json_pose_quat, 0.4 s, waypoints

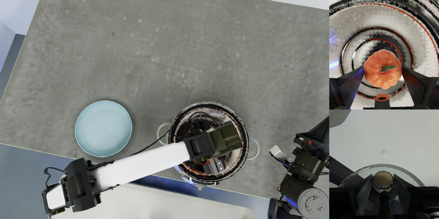R 325 -365 291, 92 -35 19, 16 76 63, 45. L 245 -125 88, 13 -21 -97, -87 -50 0, 75. Camera 168 -6 813, 23 5 -97, 19 -98 0
{"right": {"position": [0.325, -0.365, 0.291], "rotation": [0.762, 0.323, 0.547, 0.127], "gripper": 0.045}, "left": {"position": [0.245, -0.125, 0.088], "rotation": [0.062, 0.859, -0.497, 0.109], "gripper": 0.075}}

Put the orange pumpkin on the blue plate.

{"right": {"position": [0.325, -0.365, 0.292], "rotation": [0.781, 0.244, 0.571, 0.066], "gripper": 0.000}, "left": {"position": [0.234, -0.106, 0.145], "rotation": [0.059, 0.859, -0.497, 0.107], "gripper": 0.034}}
